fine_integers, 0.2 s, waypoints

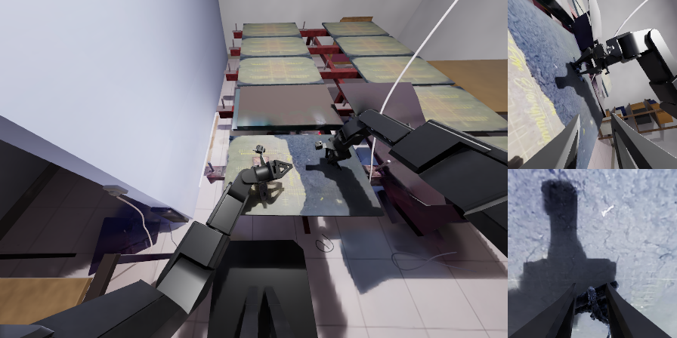R 590 -320 27, -1 9 -100, 100 -3 -1, 32. L 501 -101 108, 33 -93 -15, -33 -27 90, 33. Base. Camera 217 23 573, 52 1 -86, -1 -100 -2
58989,-31956,2702,-22005,-21440,-853,3226,50116,-10113,10755,17571,-625,5593,3349,0,0,0

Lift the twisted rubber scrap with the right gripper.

58985,-31979,2704,-22013,-21449,-835,2775,50105,-10113,10750,17563,-626,5604,3346,-3,-10,-4
